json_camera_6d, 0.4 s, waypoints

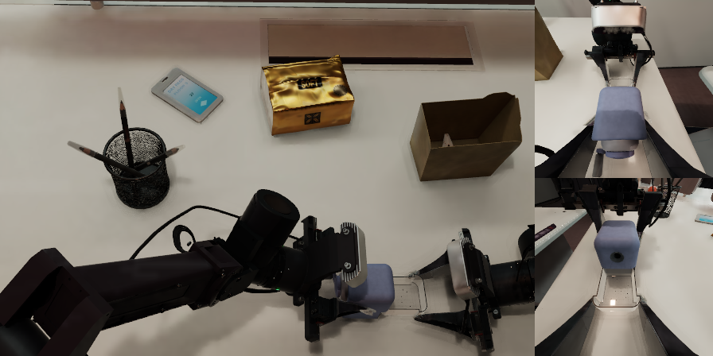R 217 168 889, -92 22 32, -2 -86 51, 55. L 122 150 857, 86 28 43, -2 86 -52, 57. Camera 866, 3 -50 -87
{"right": {"position": [0.217, 0.168, 0.889], "rotation": [-0.388, -0.468, -0.794, -0.020, -0.857, 0.515], "gripper": 0.055}, "left": {"position": [0.122, 0.150, 0.857], "rotation": [0.511, -0.435, -0.741, -0.019, 0.856, -0.516], "gripper": 0.057}}

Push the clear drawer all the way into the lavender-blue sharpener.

{"right": {"position": [0.214, 0.166, 0.887], "rotation": [-0.383, -0.467, -0.797, -0.019, -0.859, 0.512], "gripper": 0.044}, "left": {"position": [0.122, 0.150, 0.856], "rotation": [0.509, -0.435, -0.743, -0.020, 0.857, -0.515], "gripper": 0.045}}
